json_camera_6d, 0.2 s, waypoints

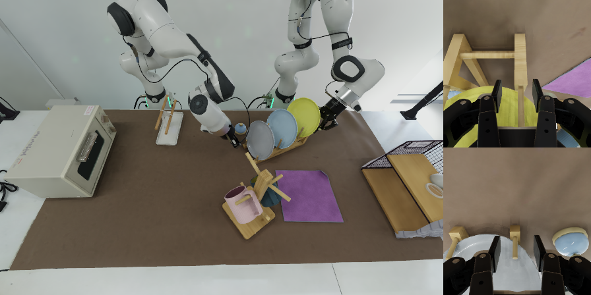R 72 -28 915, 42 34 84, -41 -75 52, 43. L 440 -94 927, -55 67 49, 43 74 -52, 41. Camera 792, 3 -59 -81
{"right": {"position": [0.072, -0.028, 0.915], "rotation": [-0.806, 0.566, 0.175, -0.415, -0.750, 0.516], "gripper": 0.043}, "left": {"position": [0.440, -0.094, 0.927], "rotation": [0.716, 0.074, 0.694, 0.431, 0.735, -0.523], "gripper": 0.041}}

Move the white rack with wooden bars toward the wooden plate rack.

{"right": {"position": [0.023, -0.053, 0.911], "rotation": [-0.872, 0.476, 0.111, -0.358, -0.778, 0.517], "gripper": 0.042}, "left": {"position": [0.468, -0.112, 0.917], "rotation": [0.723, 0.066, 0.688, 0.428, 0.739, -0.520], "gripper": 0.042}}
